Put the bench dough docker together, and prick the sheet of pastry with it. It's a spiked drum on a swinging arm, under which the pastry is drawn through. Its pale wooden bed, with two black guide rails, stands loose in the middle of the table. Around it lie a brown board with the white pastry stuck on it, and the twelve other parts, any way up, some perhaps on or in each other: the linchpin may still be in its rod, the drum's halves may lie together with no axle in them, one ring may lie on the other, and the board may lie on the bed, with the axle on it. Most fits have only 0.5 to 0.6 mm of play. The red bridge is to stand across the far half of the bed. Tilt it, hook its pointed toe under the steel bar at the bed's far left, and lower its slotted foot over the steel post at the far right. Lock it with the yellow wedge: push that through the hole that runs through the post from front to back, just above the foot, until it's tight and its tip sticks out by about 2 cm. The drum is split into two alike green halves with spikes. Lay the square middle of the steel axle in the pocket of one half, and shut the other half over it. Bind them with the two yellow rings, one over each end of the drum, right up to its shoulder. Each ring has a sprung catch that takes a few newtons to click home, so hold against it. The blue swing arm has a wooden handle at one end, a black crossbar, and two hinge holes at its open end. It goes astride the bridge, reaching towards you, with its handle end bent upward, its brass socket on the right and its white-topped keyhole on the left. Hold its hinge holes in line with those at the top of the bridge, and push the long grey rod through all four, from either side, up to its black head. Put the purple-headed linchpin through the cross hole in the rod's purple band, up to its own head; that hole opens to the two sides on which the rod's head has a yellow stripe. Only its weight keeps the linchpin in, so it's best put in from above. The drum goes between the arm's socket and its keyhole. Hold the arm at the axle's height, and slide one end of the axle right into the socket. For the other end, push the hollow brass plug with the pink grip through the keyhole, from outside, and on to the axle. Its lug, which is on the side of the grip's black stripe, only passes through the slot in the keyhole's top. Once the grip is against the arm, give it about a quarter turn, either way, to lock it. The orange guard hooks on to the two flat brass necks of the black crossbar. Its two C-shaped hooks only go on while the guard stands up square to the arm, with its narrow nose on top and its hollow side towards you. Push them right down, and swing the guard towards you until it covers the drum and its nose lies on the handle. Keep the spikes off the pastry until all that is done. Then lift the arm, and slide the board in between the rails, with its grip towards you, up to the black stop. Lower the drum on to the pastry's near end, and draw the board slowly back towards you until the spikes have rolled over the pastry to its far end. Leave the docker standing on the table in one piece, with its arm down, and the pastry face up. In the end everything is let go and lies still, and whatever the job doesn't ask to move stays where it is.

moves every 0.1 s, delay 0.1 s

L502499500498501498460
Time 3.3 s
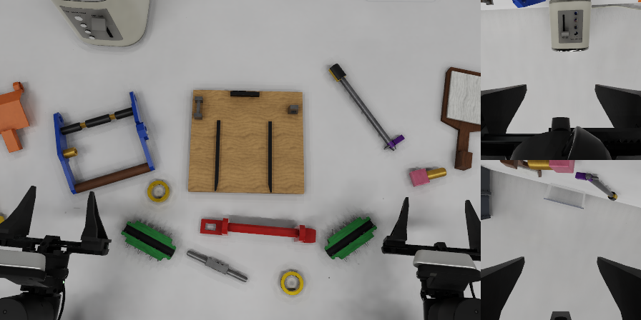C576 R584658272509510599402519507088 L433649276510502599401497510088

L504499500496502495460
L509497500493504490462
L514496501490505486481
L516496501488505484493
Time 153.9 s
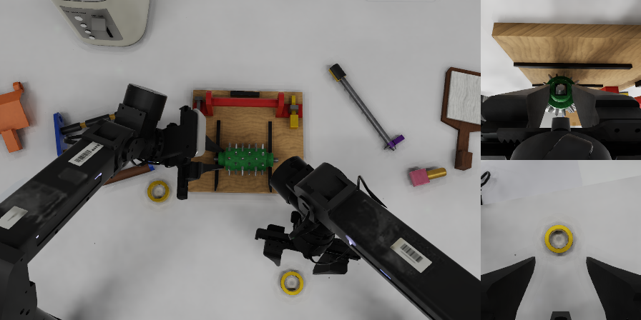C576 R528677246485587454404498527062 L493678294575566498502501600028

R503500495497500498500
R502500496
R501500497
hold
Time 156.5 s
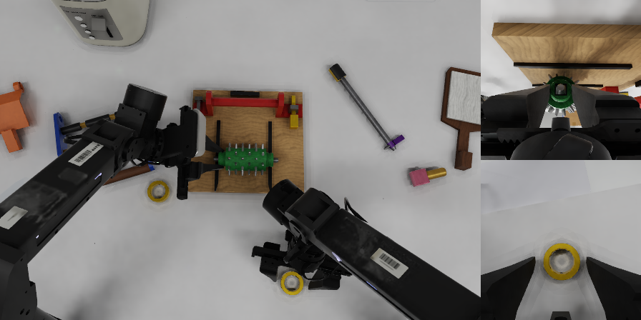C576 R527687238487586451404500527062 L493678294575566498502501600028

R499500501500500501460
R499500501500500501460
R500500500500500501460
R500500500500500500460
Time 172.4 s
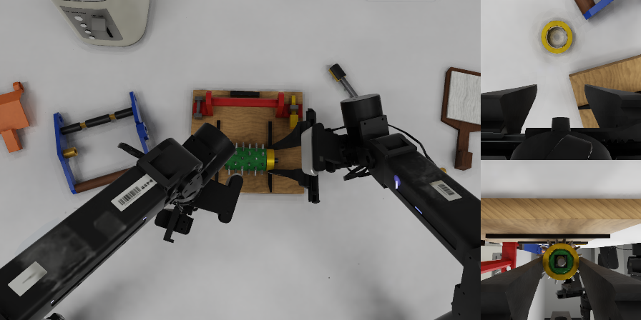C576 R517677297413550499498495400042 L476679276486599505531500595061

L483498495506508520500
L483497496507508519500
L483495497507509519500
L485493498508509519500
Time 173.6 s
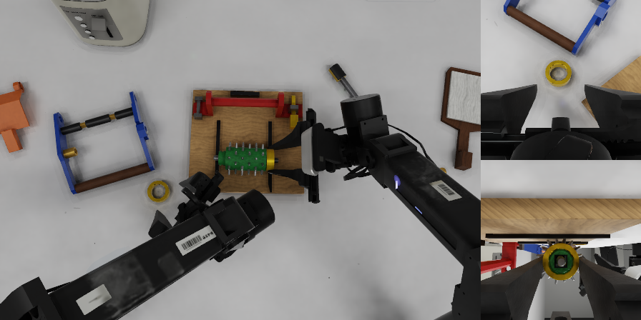C576 R517677297413550499498495400042 L468679275445572543562500579061

L496501500501501504500
L496499500
L495498500
L495497500
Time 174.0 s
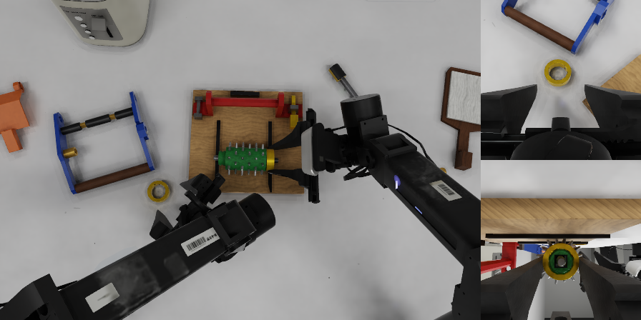C576 R517677297413550499498495400042 L468681276445570544563500578061

L495497499
L495497499
L496498499
L497498499
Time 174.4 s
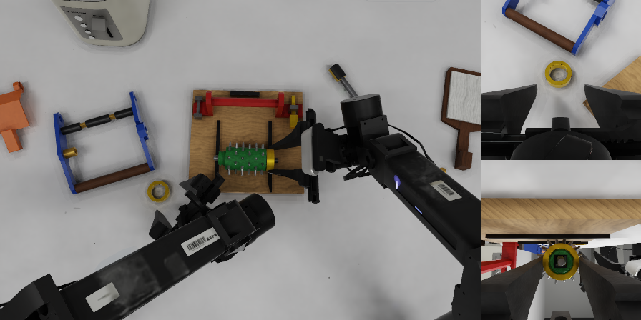C576 R517677297413550499498495400042 L468680276444570544563501578061

L498499500
hold
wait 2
L496505503
L492509506
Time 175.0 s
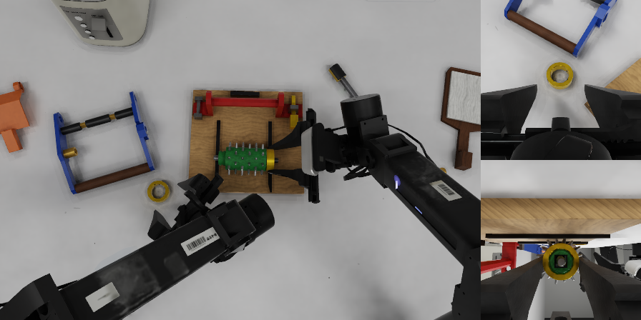C576 R517677297413550499498495400042 L467680276443569544562502578061

L492512508
L495511508
L496509508
L497507507
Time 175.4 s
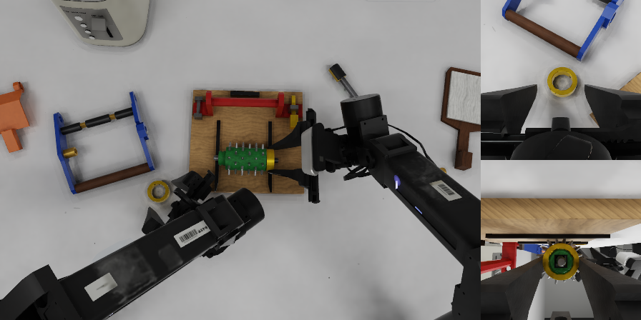C576 R517677297413550499498495400042 L463684278442569544562502579061

L498506505
L498506504
L498506505
L498506505
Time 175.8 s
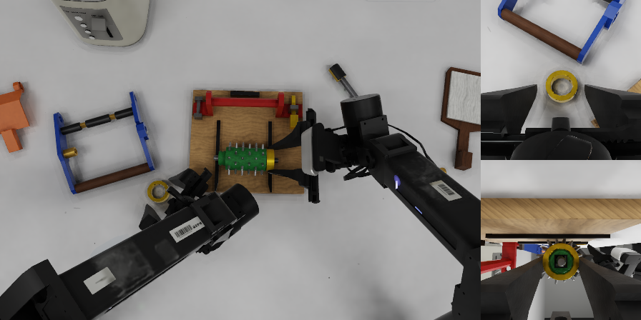C576 R517677297413550499498495400042 L461686279443569544562502578061

L498506504
L500504503
L501502502
L501502501
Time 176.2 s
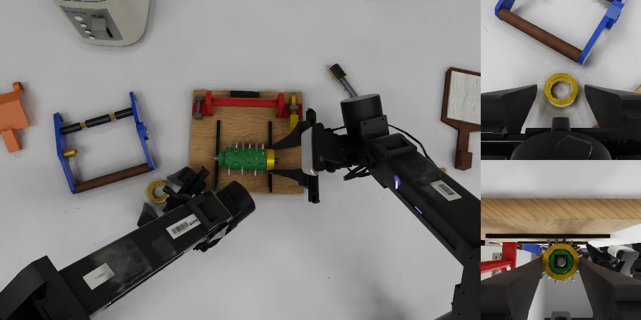C576 R517677297413550499498495400042 L460687280443569544562502578061

L502501501
L501501501
L501501501
L501501501
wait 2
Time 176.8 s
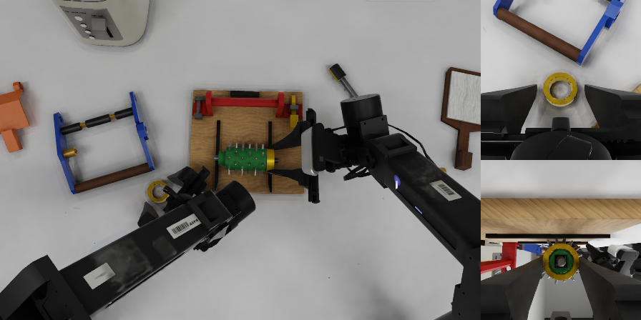C576 R517677297413550499498495400042 L461688280443569544562501578061

hold
L500500500500500500460
L500500500500500500460
L500500500500500500460
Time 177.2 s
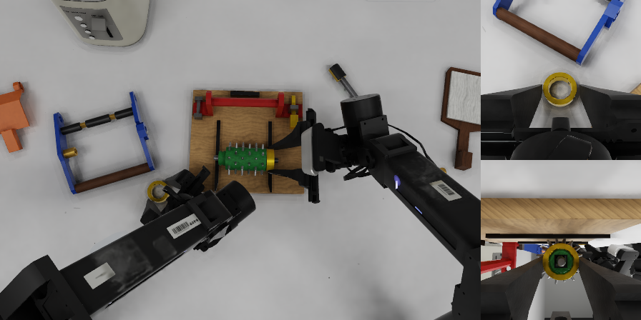C576 R517677297413550499498495400042 L461688280443569544563501578044

L500500500500500500460
L500500500500500500460
L500500500500500500460
hold
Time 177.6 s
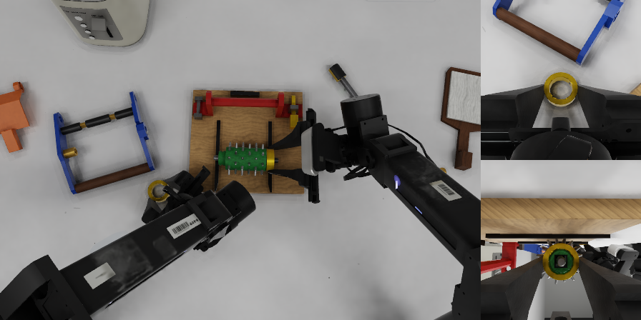C576 R517677297413550499498495400042 L461688280443569544563501578041

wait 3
L500495500
L500491500
L500480500
L500471499
L500461499499499499490
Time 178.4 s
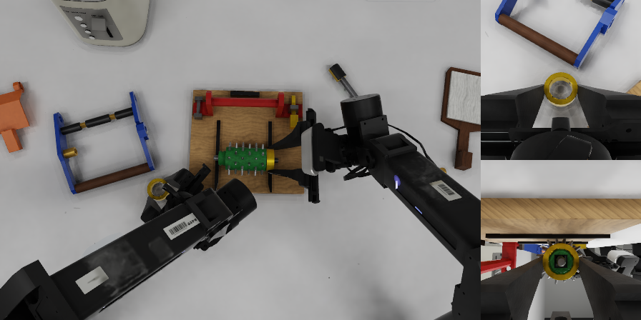C576 R517677297413550499498495400042 L461683281443569545563501578041

L499455498497498498490
L498455496496497496490
L496458494495496495490
L497479493492494492490
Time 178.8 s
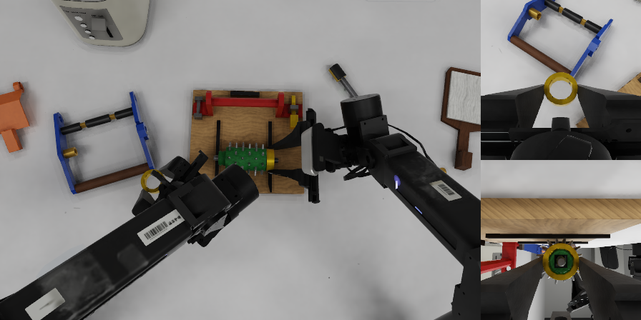C576 R517677297413550499498495400042 L462666282446573542560499580041

L499498492490492489490
L504513493489490486490
L508517495490490483490
L511518497491490482490
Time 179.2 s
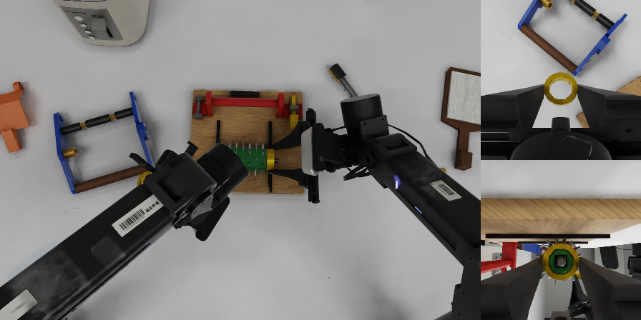C576 R517677297413550499498495400042 L462665280453584527551501586041

L512517498492490481490
L514515499492490481490
L515514500492490481490
L517511501493491480490
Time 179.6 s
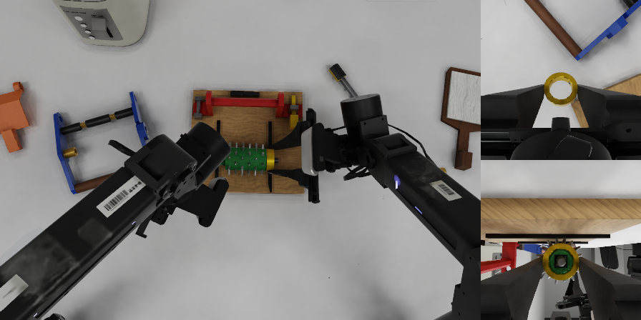C576 R517677297413550499498495400042 L465671280470595513540500592041

L518509502493491480490
L518507504493491479490
L519505505493491479490
L519502506494492479490
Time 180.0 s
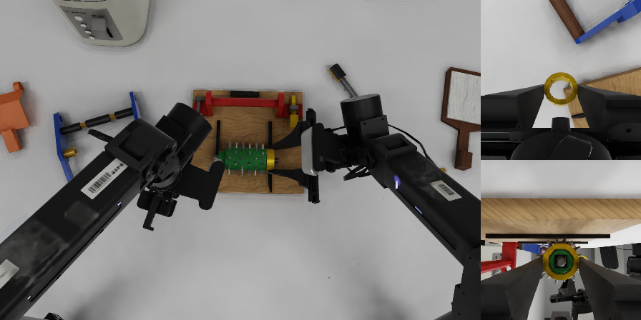C576 R517677297413550499498495400042 L470674281492600502529501596041

L520501507495492478490
L519498508495493478490
L519495509495493478490
L518492511496493477490
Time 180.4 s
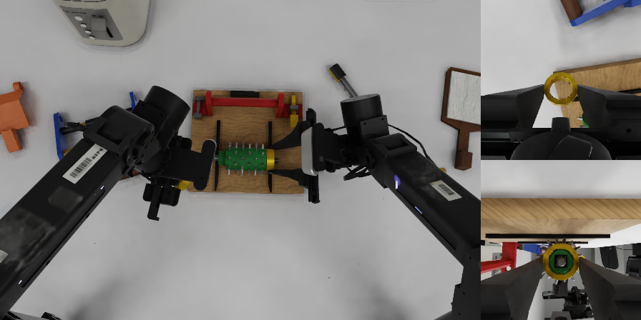C576 R517677297413550499498495400042 L475674284517598495519501598041

L517490512496493477490
L516488513497494477490
L515486513497495477490
L513487514498495476490
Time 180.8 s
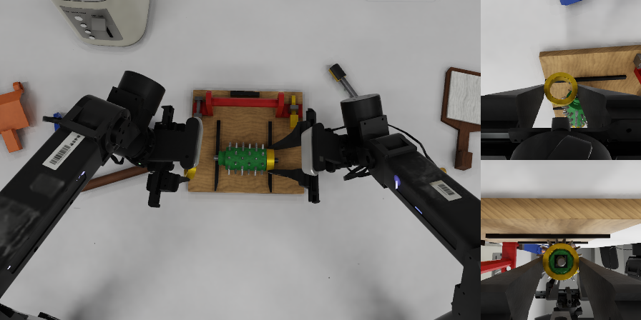C576 R517677297413550499498495400042 L479671289543590494511502599041

L512489515498495476490
L511501512499497480490
L511509509500498485490
L509510506500499490490
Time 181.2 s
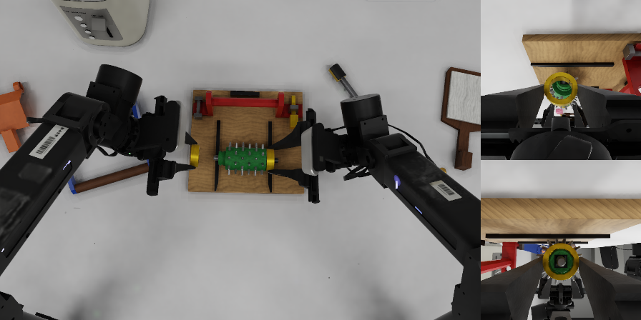C576 R517677297413550499498495400042 L481670294563578495505502600041

L509506504501499493490
L509505502501500495490
L509505501500500496490
L509504500500501496490
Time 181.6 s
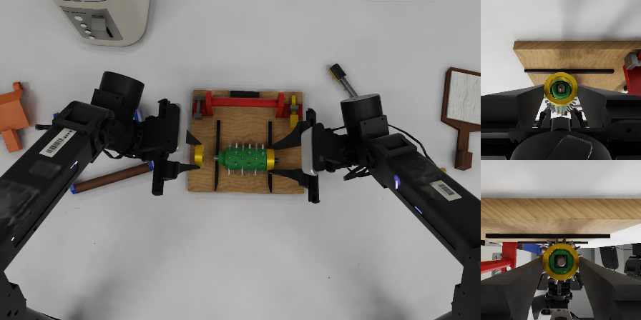C576 R517677297413550499498495400042 L483675295567574496504501600041

L508503500500500497490
L508503500500500497490
L508504500
L507503500
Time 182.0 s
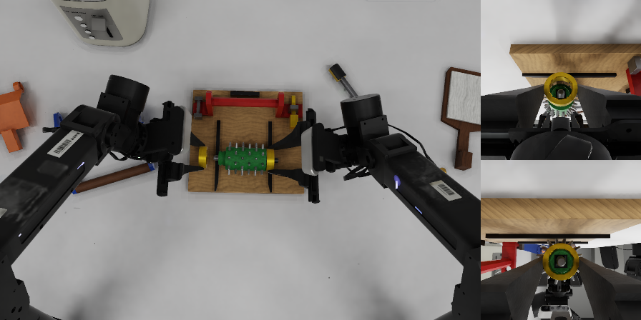C576 R517677297413550499498495400042 L484677295567574497504501600041

L505500500
L504498500
L504497500
L504497500
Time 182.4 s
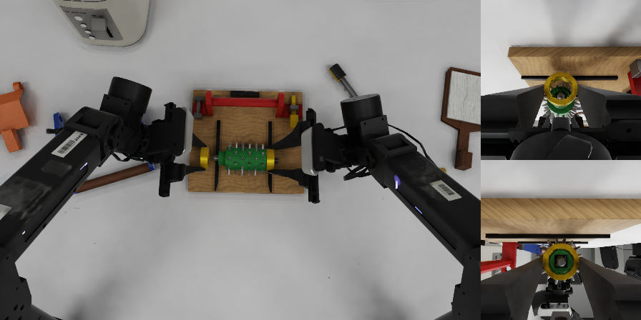C576 R517677297413550499498495400042 L485678295567574497504501600041

L504497500
L504497500
L503498500
hold
hold
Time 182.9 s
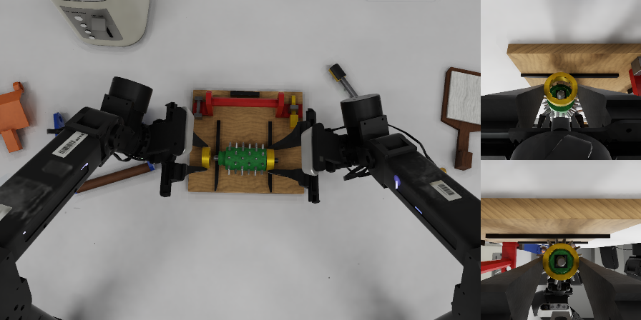C576 R517677297413550499498495400042 L486678295569573496504501600041

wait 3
L502500500
L504500500
L505500500
L505501500
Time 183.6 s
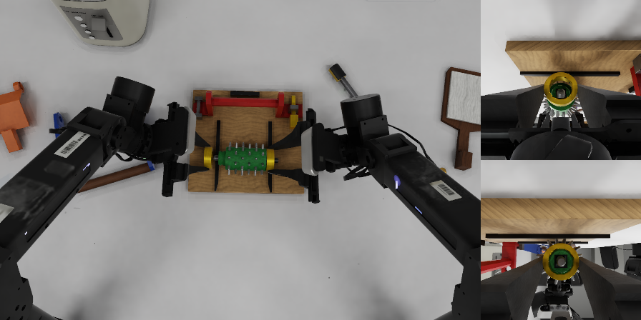C576 R517677297413550499498495400042 L487678295569572496504501600041

L505501500
L505501501
L504501501
L504501501
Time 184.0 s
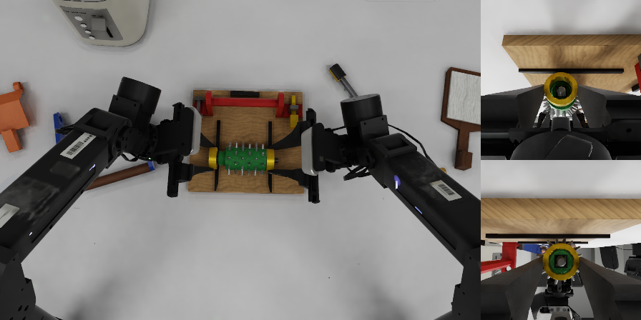C576 R517677297413550499498495400042 L489678295569572496505501600041

L504501501
L504501501
L504501501
L504501501
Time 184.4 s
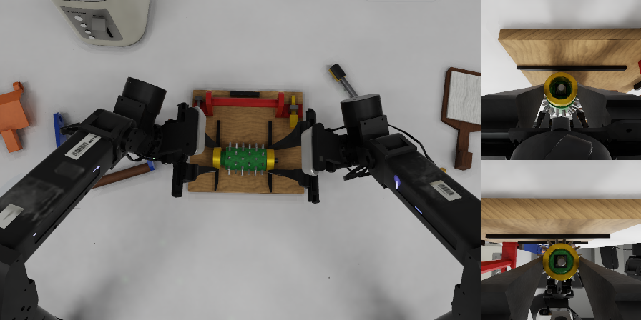C576 R517677297413550499498495400042 L491677295570572496505501600041

R498498499 L505500500500501500490
R496497498500499501490 L506498500500501499490
R495496498501498502490 L508496498501502497490
R494495497501497503490 L511495497501503496490
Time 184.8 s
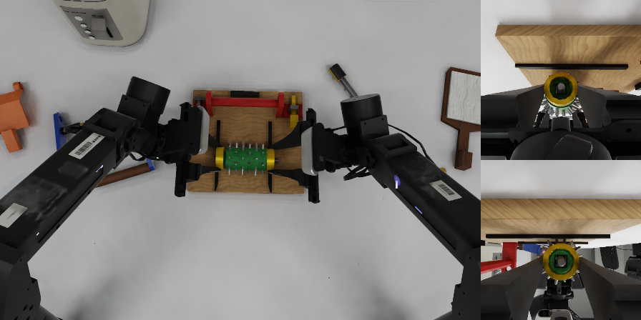C576 R517678297414550499498496400042 L492678295569572495505502600041

R493493496501497503490 L513493497501503495490
R491492495500496504490 L513492497501503494490
R491492495500496504490 L514491497501504494490
R490491494501496505490 L515490496501504493490
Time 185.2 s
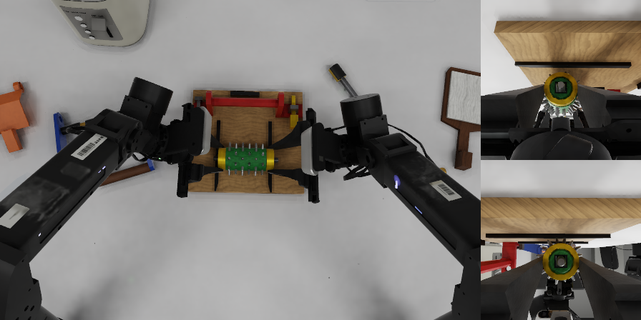C576 R517677297414550499498495400042 L493677294570572495505502600041

R490491494501496505490 L515489495501505493490
R489490494501495506490 L516488495502505492490
R491491494501496505490 L514491496502504494490
R492493495500497504490 L511493497502504495490
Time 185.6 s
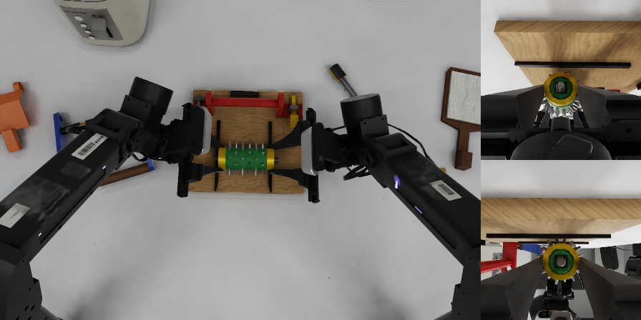C576 R517678297414550499498496400042 L493677294570572495504502600041

R492493495500497504490 L511492497502504495490
R494494496501497503490 L509494498502503496490
R495495497500498502490 L506496499502502497490
R495496497 L506496499502502498490
R497497498 L504498500
R499498498500499501490 L501500501502501500490
R499498498
R498498499
R498498498
R499498498
R499498498
R498498498
R498498498
R498498498
R498498498
R498498498
R498499498
R499499499
R499499499
R498499499
R498499499
R499499499
R499498499 L500498500
R499496500 L500497500
R500495500 L500496500
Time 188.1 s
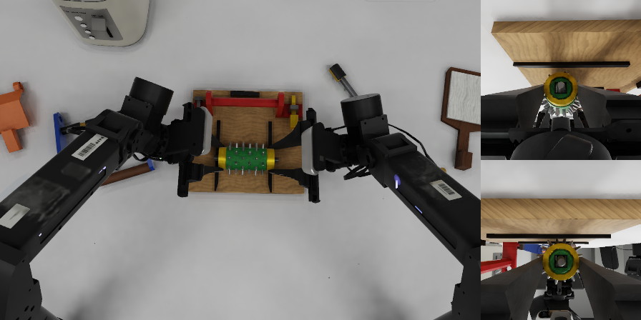C576 R517677297414550499498495400042 L493678295569572496505501600041

R500495500 L500495500
R498495504 L498495504
R496495509 L496495508
R494496512 L495497511
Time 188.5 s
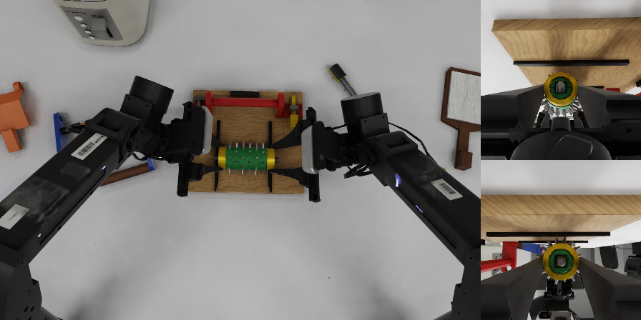C576 R517677298414550499499495400042 L493677295569572496505500600041

R494498511 L494499510
R494498510 L494499509
R495498509 L495498508
R496499507 L496498505498499499490
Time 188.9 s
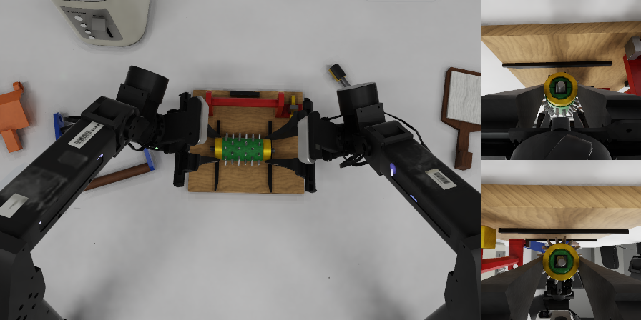C576 R515676302413550499499496400042 L491677300569573497505499600041

R496499506 L496499505
R496499507 L496499506
R495499507 L496499506
R496499505 L497499503
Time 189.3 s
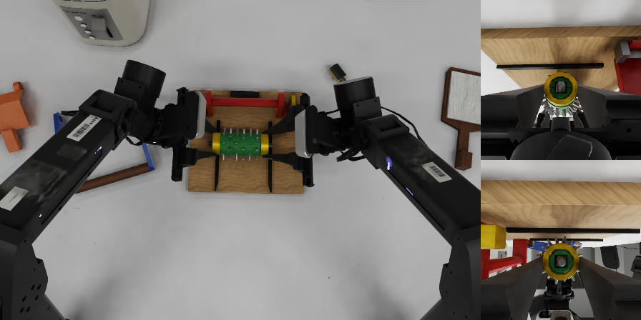C576 R514676304413550499499496400042 L490677302569573497505500600041

R498500502 L498499501
L499500500
R499501501
hold
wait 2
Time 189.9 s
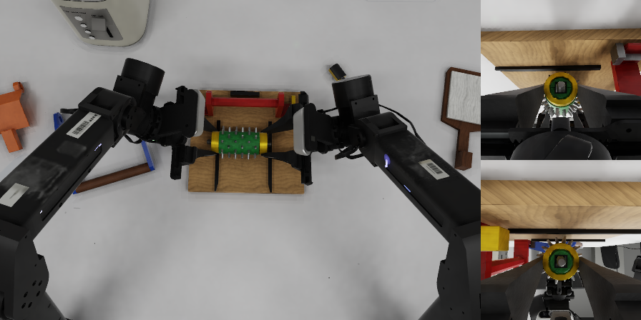C576 R514677305413550499499496400042 L490677302569573497505500600041

hold
hold
L500500500
R500501501 L500501500
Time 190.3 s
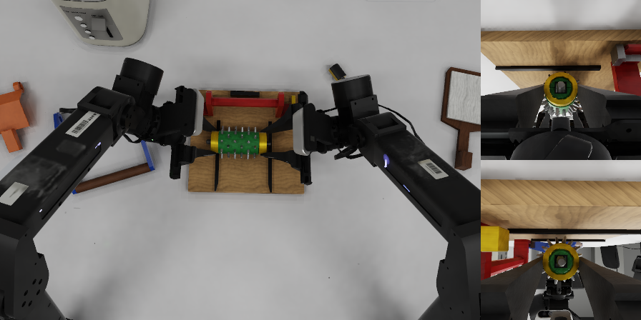C576 R513677305413550499499496400042 L490677303569572496505501600041

R500502501 L499502500
R501502501500500499490 L499502500
R501502501 L499503500
R502503501 L499503500500499500490
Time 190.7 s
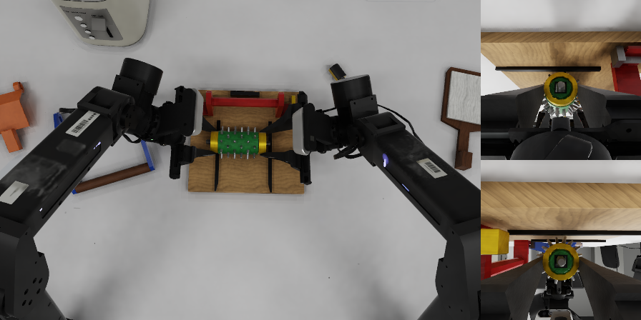C576 R513677305413549498499495400042 L490677303569572496504501600041

R502503501 L499503500
R502502501
R502502501
R502502501
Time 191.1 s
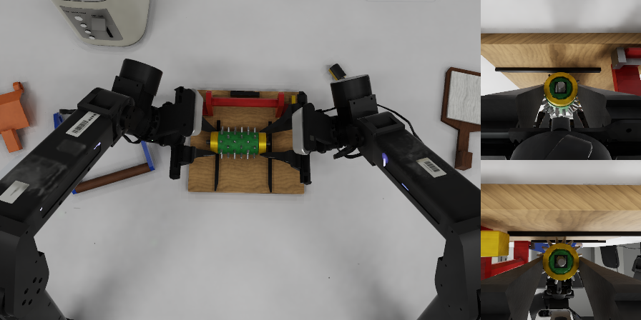C576 R513677305413549498499495400042 L490678303570571496504501600041

R502502501
R502501501
R502501501
R501502500
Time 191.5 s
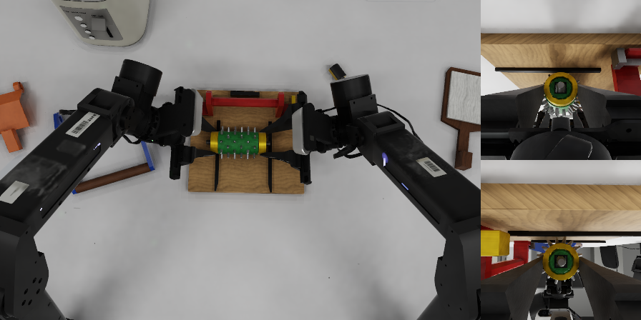C576 R513677305413550498500495400042 L490678303570571496504501600041

R501502500
R501501501
hold
hold
R501501501
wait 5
R501501500500501499514 L499501500500500501514
R501501500500501499513 L499501500500500501513
R501501501501500499511 L499501500500500501511
hold
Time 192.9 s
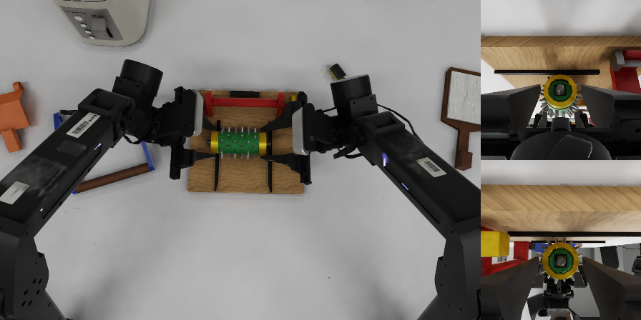C576 R513677305413550498500495400053 L489678303569573497503501600053

hold
hold
hold
hold
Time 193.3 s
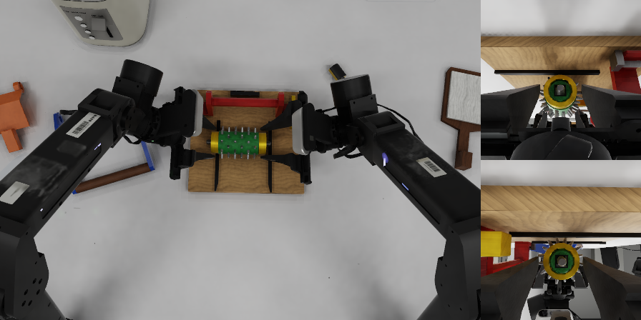C576 R513678305414550498499496400053 L489678303569573497503501600053

hold
hold
hold
hold
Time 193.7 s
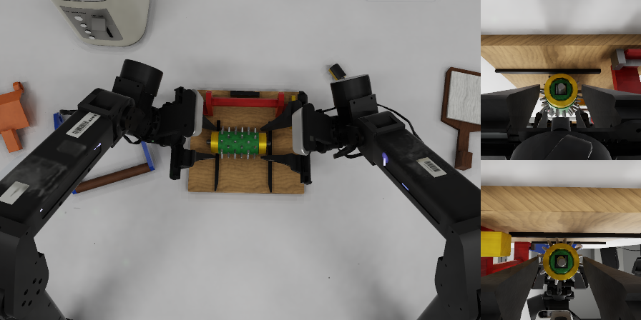C576 R513678305414551498500496400053 L489678303569572497504501600053

R505497500 L496496500
R509495500 L491492501
R517488499 L483484501501500500500
R525483500 L479477500502500500500
R523474501499501499481 L481481501508500502500
